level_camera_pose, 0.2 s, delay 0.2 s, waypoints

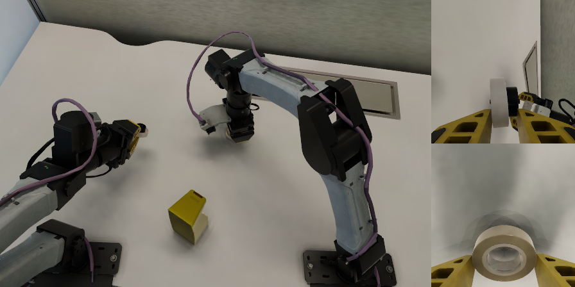R 56 760 453, 1 100 0, -27 0 96, 48. L -192 680 392, 47 54 70, 29 -84 45, 20. Camera 792, 0 88 47, 100 0 0
R514690363501600500473500596048 L452670348547554570529416545020

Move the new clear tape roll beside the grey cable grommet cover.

R515692365500600500468500595042 L452670348548554569530416545016
